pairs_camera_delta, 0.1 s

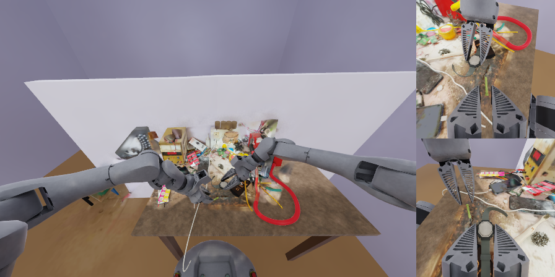R 97 271 694, -61 70 38, -14 -57 81, 49. L 8 312 621, 47 57 67, 41 53 -74, 32. Base. Camera 663, -2 -82 -58

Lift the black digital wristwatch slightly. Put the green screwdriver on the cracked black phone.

R: position x=+0 y=+0 z=+0 grip=-10 | L: position x=+0 y=-1 z=+2 rotation rx=+0.2 ry=-0.2 rz=-0.2 grip=+1 | base forward=+0 left=+0 turn_left=+0.0
